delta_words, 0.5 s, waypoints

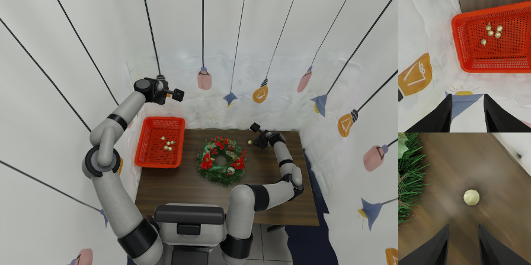R 329 1169 622, -33 90 28, 68 2 73, 31. L -176 786 635, 0 97 26, -22 25 -94, 33. Camera 1244, -1 86 51, 100 1 0

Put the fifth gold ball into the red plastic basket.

R left 8 down 17 away 10 tipaway 1 ccw 1 open 2 L right 3 up 2 tipright 1 open 1
